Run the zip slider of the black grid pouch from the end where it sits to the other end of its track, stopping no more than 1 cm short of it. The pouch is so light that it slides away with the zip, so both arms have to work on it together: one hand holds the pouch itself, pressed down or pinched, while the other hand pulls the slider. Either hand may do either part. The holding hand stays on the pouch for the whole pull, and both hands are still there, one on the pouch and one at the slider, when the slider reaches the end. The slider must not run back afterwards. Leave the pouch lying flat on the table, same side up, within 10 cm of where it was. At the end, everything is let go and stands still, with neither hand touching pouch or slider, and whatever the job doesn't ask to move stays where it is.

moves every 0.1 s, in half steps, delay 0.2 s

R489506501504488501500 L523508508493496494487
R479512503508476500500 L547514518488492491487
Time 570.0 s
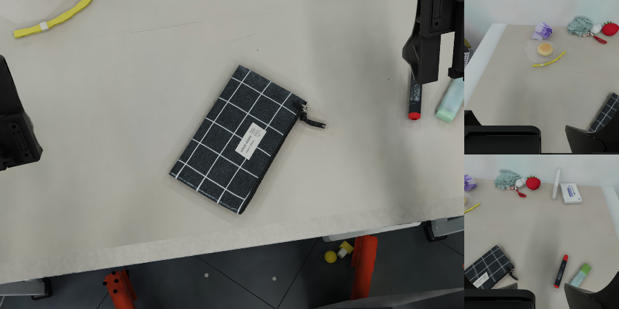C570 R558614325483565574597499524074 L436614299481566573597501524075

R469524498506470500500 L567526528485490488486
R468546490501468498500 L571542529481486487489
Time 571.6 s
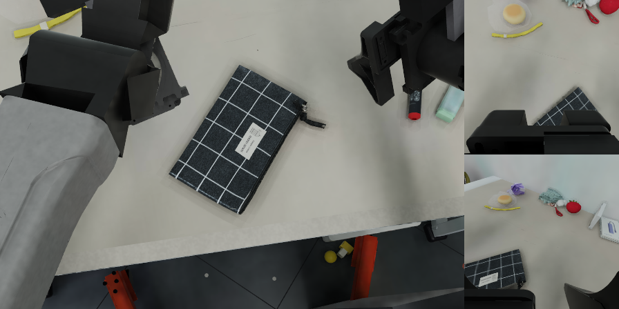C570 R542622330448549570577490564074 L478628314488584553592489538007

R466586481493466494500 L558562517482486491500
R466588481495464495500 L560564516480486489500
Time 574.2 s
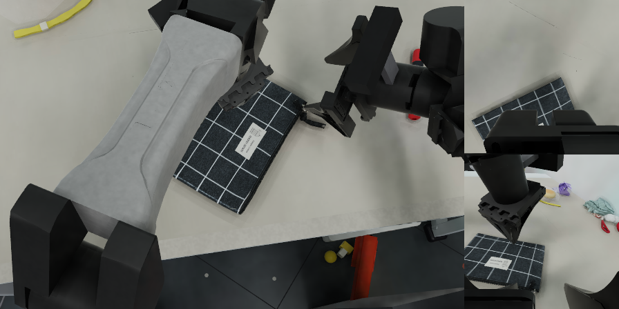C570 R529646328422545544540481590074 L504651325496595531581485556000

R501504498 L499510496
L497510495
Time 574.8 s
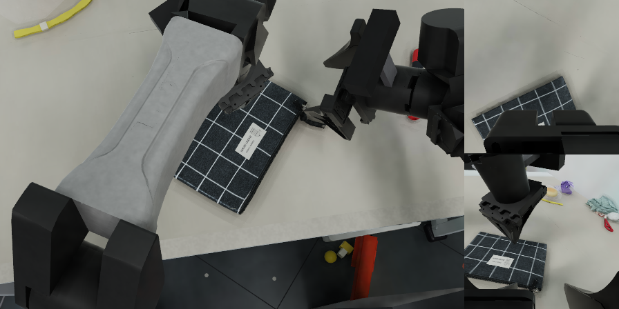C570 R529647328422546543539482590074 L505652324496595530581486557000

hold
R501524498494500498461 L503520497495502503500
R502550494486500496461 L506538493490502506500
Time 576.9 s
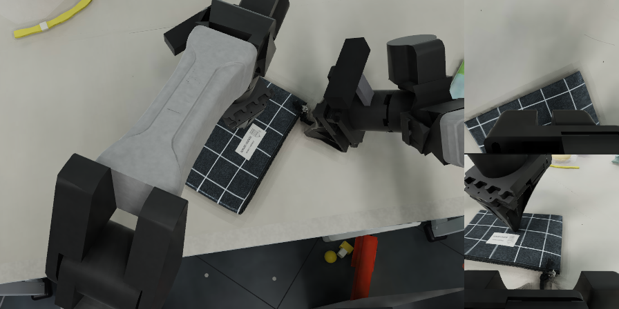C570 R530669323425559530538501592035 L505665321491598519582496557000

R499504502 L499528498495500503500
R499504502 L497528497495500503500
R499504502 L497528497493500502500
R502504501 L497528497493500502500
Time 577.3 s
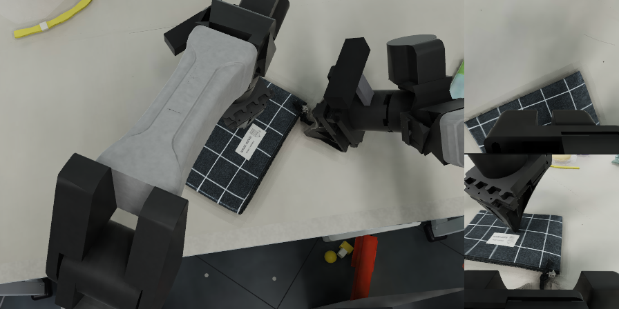C570 R530669323425558530538501592035 L505665321491598519582496557000

R502504501 L499528498495500503500
R502504501 L499528498495500503500
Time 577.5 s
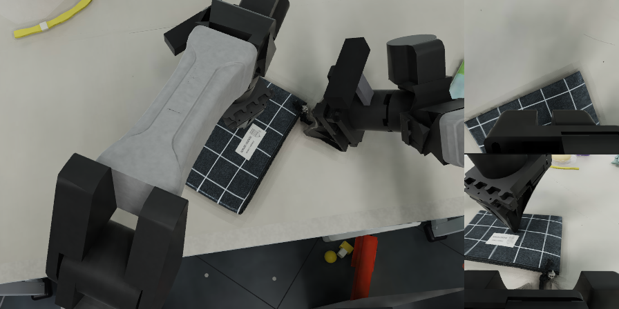C570 R530669323425558531538501592035 L505665321491598519582496557000

R502504501 L497528497493500502500
R502504501 L497528497493500502500
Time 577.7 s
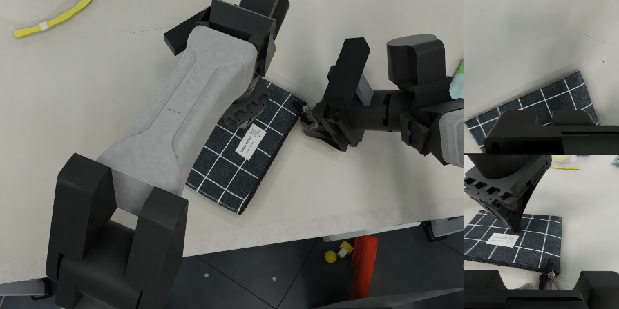C570 R530669323425558531538501593035 L505665321491598519582496557000

R502504501 L499528498495500503500
R502504499498500499464 L499528498495500503500
R500504500498500499464 L497528497493500502500
R501502496496500499479 L497528497493500502500
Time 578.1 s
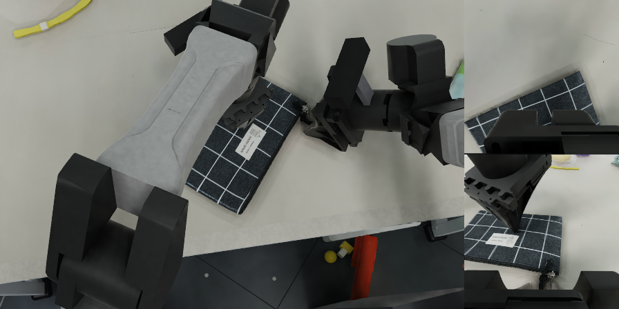C570 R530669323424558531538500593028 L505665321491598519582496557000

R503498497497502497494 L499528498495500503500
R503498497497502497494 L497526497495500503500
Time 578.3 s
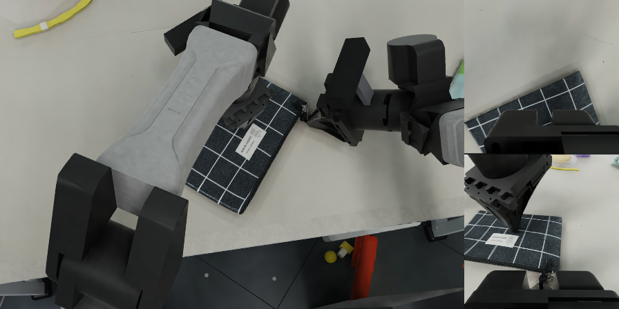C570 R530669323424558531537500593006 L505665321491598519582496557000

R503498497499502498494 L497526495495500503500
R503490497 L497526495495500503500
R503484495 L497526495495500503500
R493484478 L497526495493500502500
R485482463 L497526495493500502500
R471482439 L497524497495500503500
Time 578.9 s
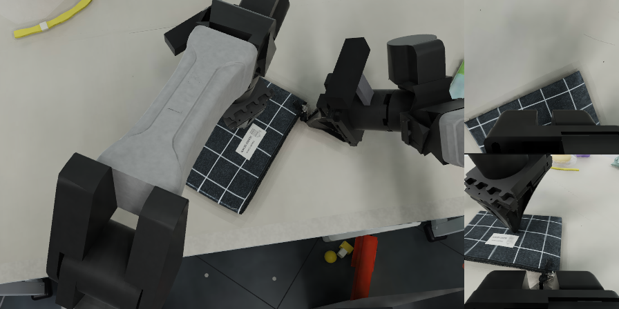C570 R530669323424558531538500593006 L505665321491598519582496557000

R461480426 L497524497495500505500
R468480440 L497524497495500505500
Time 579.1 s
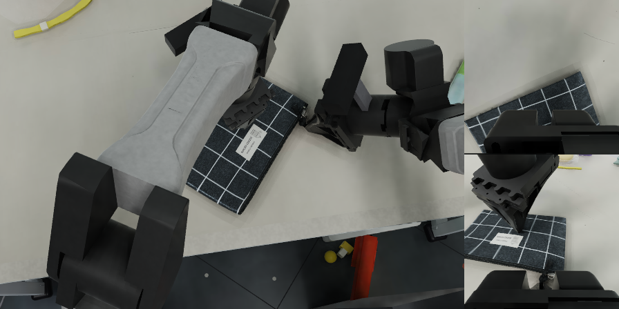C570 R529669320425559530537500593006 L505666321492598518582496557000

R470480441498506501494 L497522497495500503500
R469480438498508501494 L497522497
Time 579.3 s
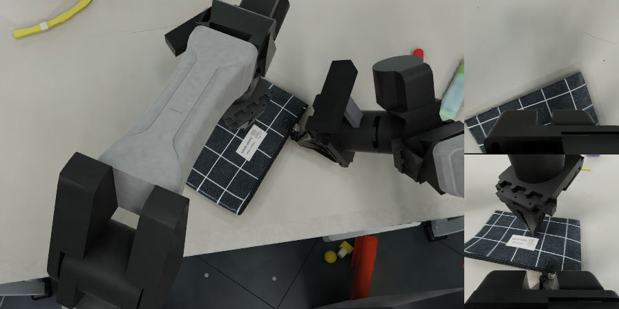C570 R525668313424559529535500593006 L506666321492598518582496557000

R471482443498508499494 L497522497495500505500
R472482441498508499494 L495522497495500505500
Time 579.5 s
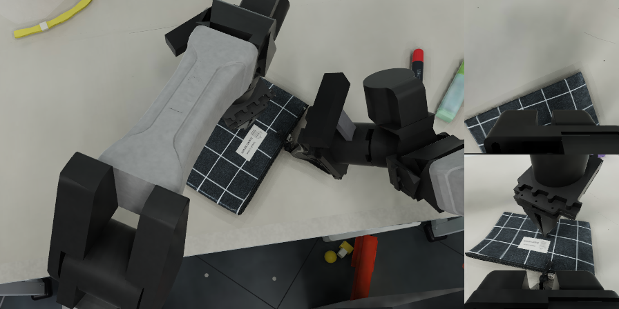C570 R522668309424559529535500594006 L506666321492598518582496557000

R469482438500510500494 L494522498
R473484443499508502494 L494522498
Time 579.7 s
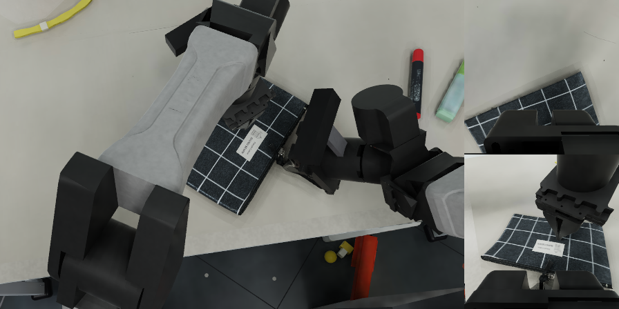C570 R519667303424559528535500594006 L506666321492598518582496557000

R473484443498510501494 L494522498
R475484446498510501494 L494522498
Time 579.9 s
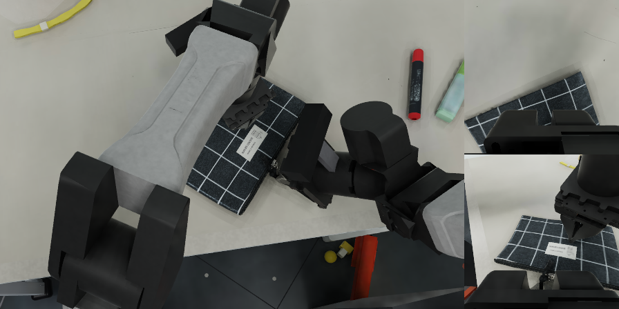C570 R516667298424559528535499594006 L506666321492598518582496557000

R475484444498508501494 L494522498
R486488465498510501494 L494522498
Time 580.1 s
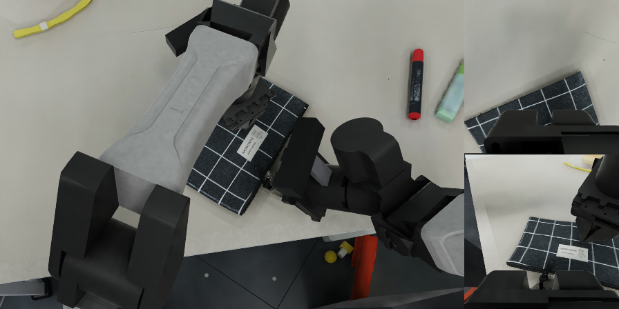C570 R513667293425559528535499594006 L506666321493598518582496557000

R489488472499510502494 L494522498497500505500
R488488474499508502494 L492522498497500505500
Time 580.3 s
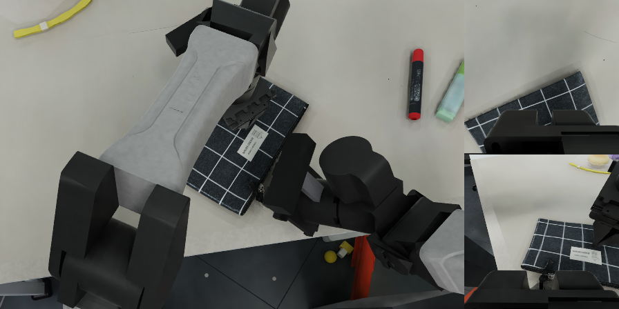C570 R511666289425560528535499594006 L506666321493598518582496557000

R487488470499506502494 L492522498497500505500
R490488475499506504494 L492522498497500505500
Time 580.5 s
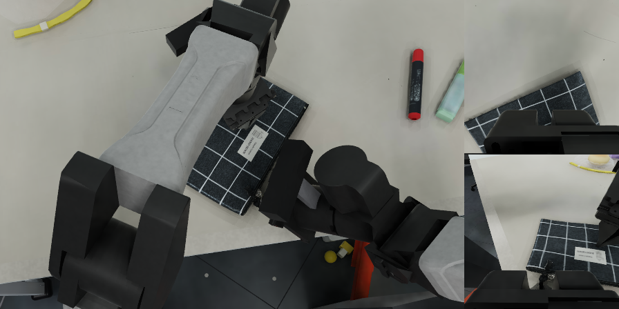C570 R510666287425560529536499593006 L506666321493598518582496557000

R493488480499506504494 L492522498497500505500
R493488480 L492522498497500505500
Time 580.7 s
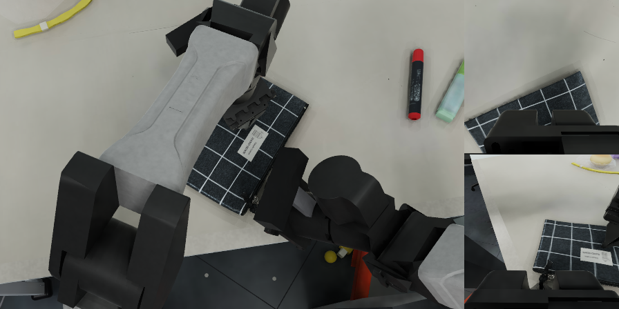C570 R509666285426560530536499593006 L506666321493598518582496557000

R493488480 L492522498497500505500
R493488480 L492522498497500505500
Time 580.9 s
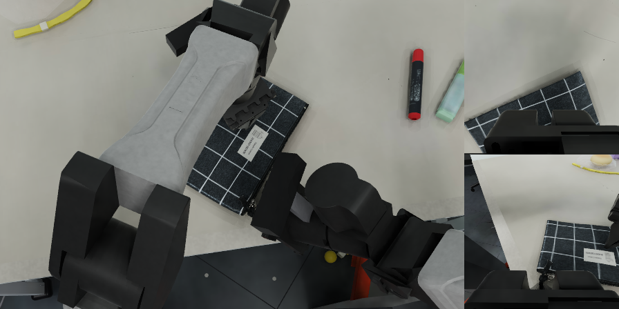C570 R508666284426560530537499593006 L506666321493598518582496557000

R494490482 L492522498497500505500
R496490484 L492522498497500505500
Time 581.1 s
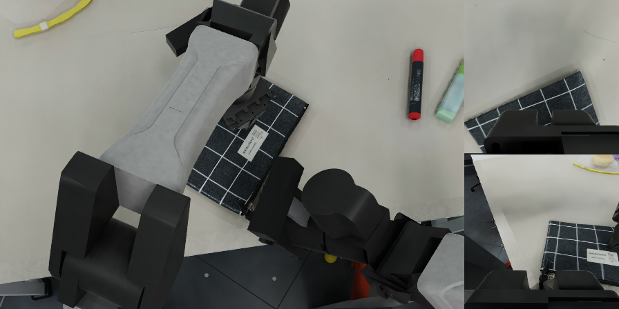C570 R507666282426560530537499593006 L506666321493598518582496557000

R499490489 L492522498497500505500
R500490492 L492522498497500505500
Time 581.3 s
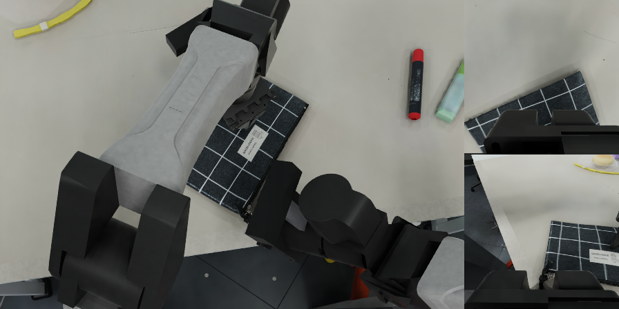C570 R507665281426560531537499593006 L506666321493598518582496557000

R500490494 L492522498497500505500
R500490492 L492522498497500505500
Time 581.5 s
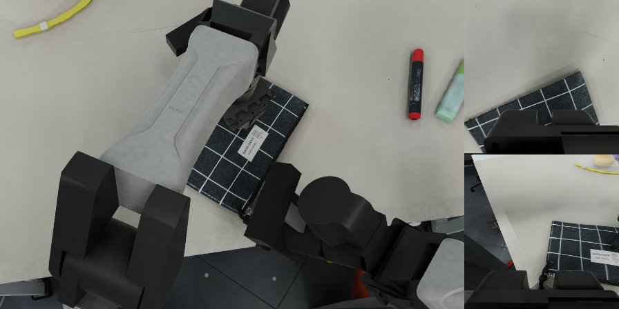C570 R506665281426560531538499593006 L506666321493598518582496557000

R500490492 L492522498497500505500
R502490494 L492522498497500505500
